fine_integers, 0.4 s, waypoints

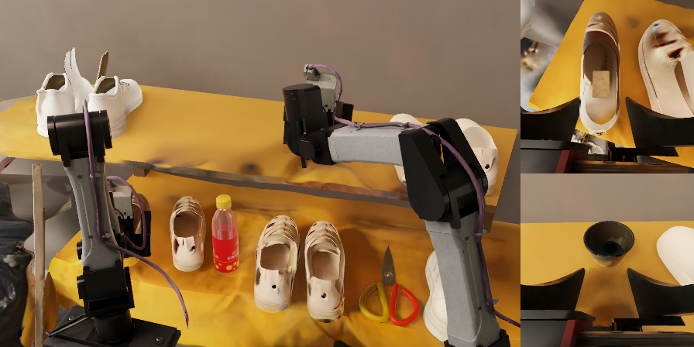R 455 28 289, 98 -3 -19, -3 -100 0, 87. L 275 436 32, 85 23 -48, 27 -96 1, 87. Camera -592 -130 827, 82 23 -52, 27 -96 0
45539,2817,28852,24038,-417,19884,8699,27455,43565,3198,-25701,-3631,-15241,8700

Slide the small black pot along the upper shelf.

50583,2416,28295,24029,-287,19911,8700,27451,43562,3194,-25703,-3631,-15238,8700
